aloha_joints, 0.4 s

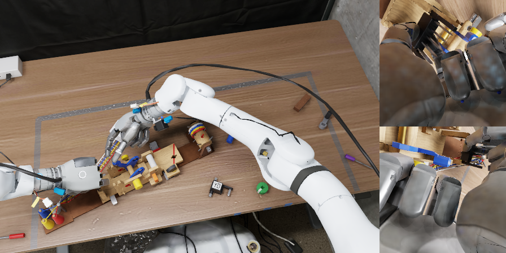R joints 9 -3 -68 -50 20 -20 55, 483 215 172, -81 41 -41, -55 -30 78, 77, tips -73 -118 233, -71 -211 234, -30 -145 134, -9 -147 131, 10 -153 122. L joints 30 74 31 -94 102 -60 50, 437 289 110, 35 -2 -94, 26 -96 12, 12, tips -57 157 220, -57 179 222, -30 153 127, -9 155 123, 10 161 115. Camera 47 80 1131, 46 -9 -88, -19 -98 0
[0.525, 1.284, 0.537, -1.636, 1.785, -1.053, 0.877, 0.13, -0.057, 0.157, 0.220, -0.057, 0.179, 0.222, -0.030, 0.153, 0.127, -0.009, 0.155, 0.123, 0.010, 0.161, 0.115, 0.158, -0.054, -1.184, -0.869, 0.354, -0.352, 0.968, 0.81, -0.073, -0.118, 0.233, -0.071, -0.211, 0.234, -0.030, -0.145, 0.134, -0.009, -0.147, 0.131, 0.010, -0.153, 0.122]

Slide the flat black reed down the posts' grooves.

[0.528, 1.270, 0.549, -1.623, 1.803, -1.037, 0.887, 0.00, -0.057, 0.157, 0.220, -0.057, 0.179, 0.223, -0.030, 0.153, 0.127, -0.009, 0.155, 0.123, 0.010, 0.161, 0.115, 0.158, -0.054, -1.184, -0.869, 0.354, -0.352, 0.968, 0.85, -0.073, -0.119, 0.234, -0.071, -0.211, 0.234, -0.030, -0.145, 0.134, -0.009, -0.147, 0.130, 0.010, -0.154, 0.122]
